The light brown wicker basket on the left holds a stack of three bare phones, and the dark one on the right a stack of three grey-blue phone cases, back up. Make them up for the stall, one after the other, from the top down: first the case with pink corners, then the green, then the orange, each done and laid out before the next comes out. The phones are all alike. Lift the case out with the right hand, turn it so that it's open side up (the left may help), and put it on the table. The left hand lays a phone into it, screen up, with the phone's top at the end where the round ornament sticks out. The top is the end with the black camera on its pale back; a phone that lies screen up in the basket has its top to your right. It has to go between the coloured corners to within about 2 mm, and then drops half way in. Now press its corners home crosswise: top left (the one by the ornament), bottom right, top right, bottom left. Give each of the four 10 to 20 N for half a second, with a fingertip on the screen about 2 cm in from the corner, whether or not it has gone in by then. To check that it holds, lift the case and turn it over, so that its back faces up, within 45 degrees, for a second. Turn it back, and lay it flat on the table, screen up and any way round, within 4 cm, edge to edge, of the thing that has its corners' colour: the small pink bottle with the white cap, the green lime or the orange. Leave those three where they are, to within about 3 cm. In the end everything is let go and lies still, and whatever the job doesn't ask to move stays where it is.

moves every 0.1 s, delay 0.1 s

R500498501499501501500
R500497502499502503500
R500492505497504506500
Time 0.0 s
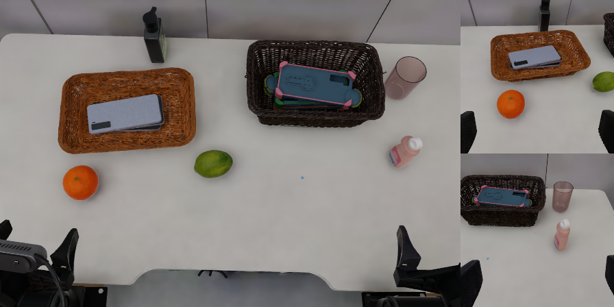C570 R577656278506548587600493497100 L430658281515553584599494486100

R501488508496506509500
R501482513494508513500
R501479516493510516500
R501477520492512518500
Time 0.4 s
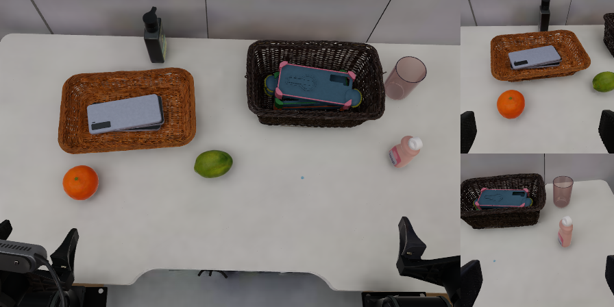C570 R577651282505554584599506490100 L430658281515553584599494486100

R501478522492513519500
R501480525491514519500
R500483527491514518500
R499485530490514517500
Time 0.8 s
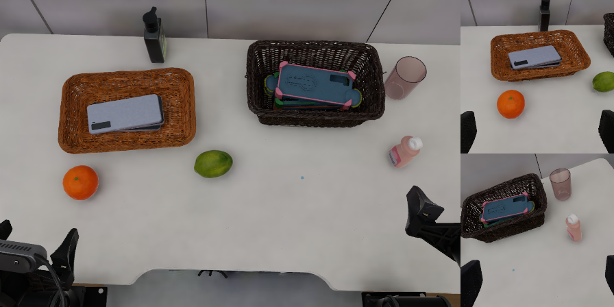C570 R578645290505563578593525473100 L430658281515553584599494486100

R498487532490514518500
R496489535490514518500
R494491537490515518500
R493495540490515516500
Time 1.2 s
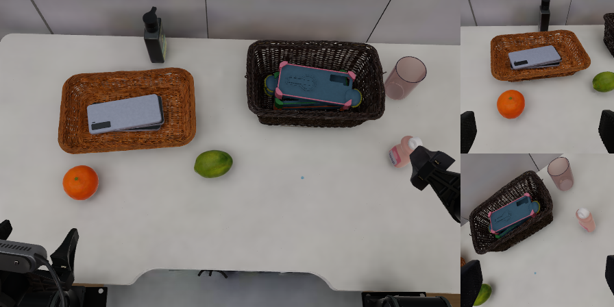C570 R577641301501572570580541456100 L430658281515553584599494486100

R492497542489515515500
R495499529492510510500
R494501528493510509500
R491504532492510510500
